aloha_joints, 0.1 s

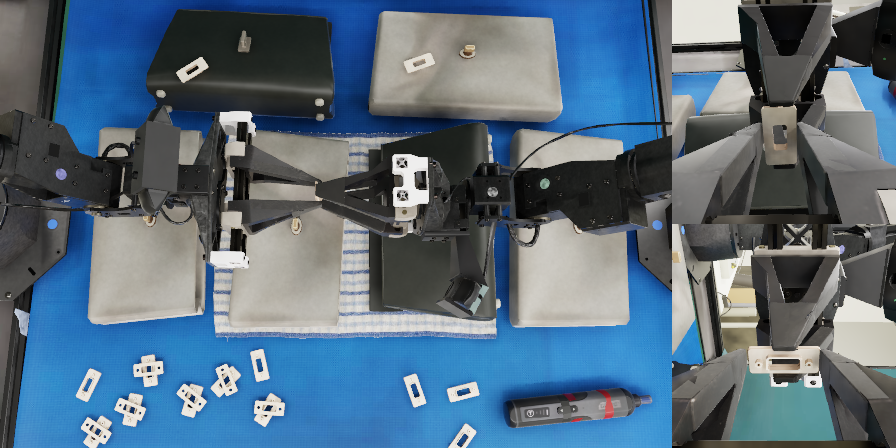R joints 2 8 43 1 -50 -91, -9 26 200, -2 100 -2, -1 2 100, 38. L joints -1 -3 58 1 -53 0, -4 44 205, -1 -100 -2, -100 1 -1, 16. Camera -159 12 778, 21 1 -98, 1 -100 -1
[-0.009, -0.059, 1.014, 0.009, -0.933, 0.001, 0.28, 0.036, 0.139, 0.759, 0.017, -0.876, -1.586, 0.64]

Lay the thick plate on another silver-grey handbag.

[-0.009, -0.059, 1.013, 0.009, -0.931, 0.001, 0.08, 0.038, 0.137, 0.762, 0.027, -0.878, -1.586, 0.90]
